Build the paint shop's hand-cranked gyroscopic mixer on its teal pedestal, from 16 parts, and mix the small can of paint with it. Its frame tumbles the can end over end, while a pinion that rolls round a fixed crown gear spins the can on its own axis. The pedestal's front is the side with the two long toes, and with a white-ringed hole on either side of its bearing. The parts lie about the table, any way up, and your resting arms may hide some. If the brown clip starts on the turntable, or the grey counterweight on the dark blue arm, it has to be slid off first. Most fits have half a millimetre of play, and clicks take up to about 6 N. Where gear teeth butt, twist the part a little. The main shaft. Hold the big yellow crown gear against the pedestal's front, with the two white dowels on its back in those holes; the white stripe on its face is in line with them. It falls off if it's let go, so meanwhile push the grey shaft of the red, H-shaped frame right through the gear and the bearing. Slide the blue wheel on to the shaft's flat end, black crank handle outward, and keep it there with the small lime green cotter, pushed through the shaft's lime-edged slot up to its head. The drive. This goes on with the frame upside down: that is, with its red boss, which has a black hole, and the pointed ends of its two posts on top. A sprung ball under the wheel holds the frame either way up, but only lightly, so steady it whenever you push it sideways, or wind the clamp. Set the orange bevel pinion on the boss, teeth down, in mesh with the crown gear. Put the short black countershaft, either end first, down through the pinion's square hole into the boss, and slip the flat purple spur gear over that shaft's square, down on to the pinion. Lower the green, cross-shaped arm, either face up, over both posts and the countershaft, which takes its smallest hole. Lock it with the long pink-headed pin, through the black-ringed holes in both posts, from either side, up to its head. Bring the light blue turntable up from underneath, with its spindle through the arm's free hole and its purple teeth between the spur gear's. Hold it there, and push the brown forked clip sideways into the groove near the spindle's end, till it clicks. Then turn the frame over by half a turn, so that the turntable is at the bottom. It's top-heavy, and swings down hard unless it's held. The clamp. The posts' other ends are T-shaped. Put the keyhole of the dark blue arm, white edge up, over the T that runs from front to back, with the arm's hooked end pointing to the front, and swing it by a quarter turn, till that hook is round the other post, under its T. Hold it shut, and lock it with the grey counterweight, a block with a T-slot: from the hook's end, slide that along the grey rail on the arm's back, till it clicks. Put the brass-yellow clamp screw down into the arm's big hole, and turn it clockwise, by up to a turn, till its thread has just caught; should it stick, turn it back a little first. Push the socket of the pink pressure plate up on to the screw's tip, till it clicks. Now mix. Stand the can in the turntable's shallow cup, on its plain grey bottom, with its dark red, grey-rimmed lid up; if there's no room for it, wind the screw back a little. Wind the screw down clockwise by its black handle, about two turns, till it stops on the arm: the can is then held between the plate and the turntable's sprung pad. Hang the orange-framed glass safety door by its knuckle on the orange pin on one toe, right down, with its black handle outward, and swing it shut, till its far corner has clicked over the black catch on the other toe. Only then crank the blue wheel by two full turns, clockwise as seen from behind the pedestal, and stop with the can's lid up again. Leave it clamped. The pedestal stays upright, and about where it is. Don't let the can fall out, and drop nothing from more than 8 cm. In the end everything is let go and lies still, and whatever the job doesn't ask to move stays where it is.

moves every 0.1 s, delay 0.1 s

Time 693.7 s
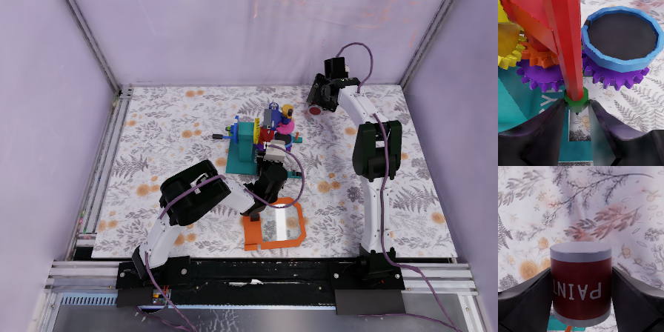C560 R559721447495577563593527474054 L516726394509517598599506490023

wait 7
R500501495498501503490
R499503491495502507490
R497507482491504512490
R495507474487506518490
R496509467483508521490
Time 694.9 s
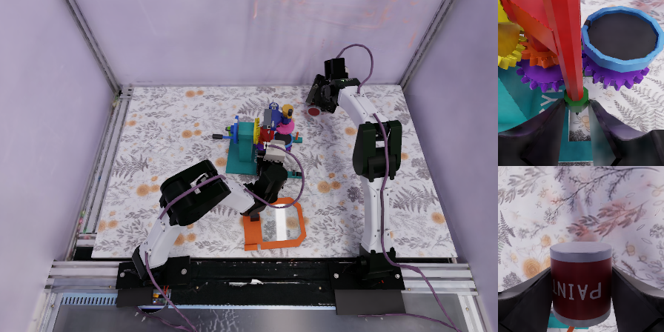C560 R558723446492579561591531472054 L516726394509517598599506490023

R495503463482509523490
R493495463482510524490
R490489462483510524490
R488480462483510524490
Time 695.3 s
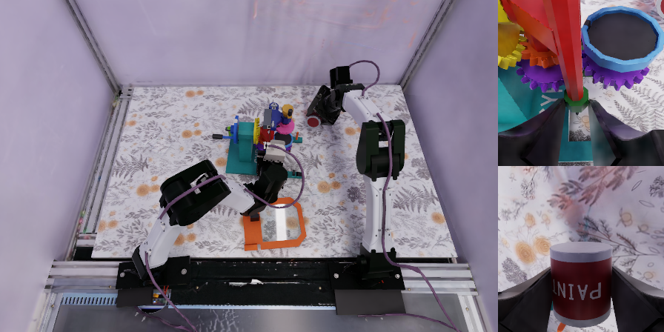C560 R558732436480586546580541457054 L516726394509517598599506490023

R488474463484511524490
R488470464483511524490
R489470463482512524490
R489471462481512524490
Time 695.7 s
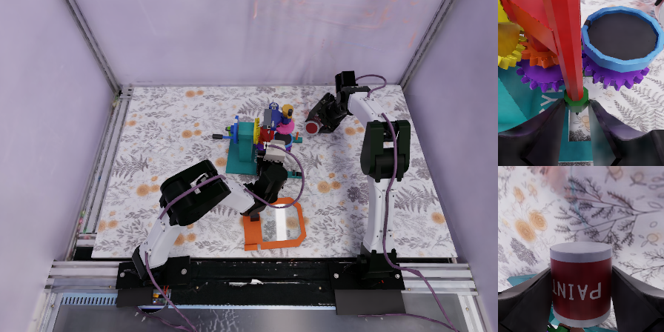C560 R556730428468587537566548443054 L516726394509517598599506490023

R489473461480512524490
R489471461479512524490
R488469463479513524490
R488467464479513524490
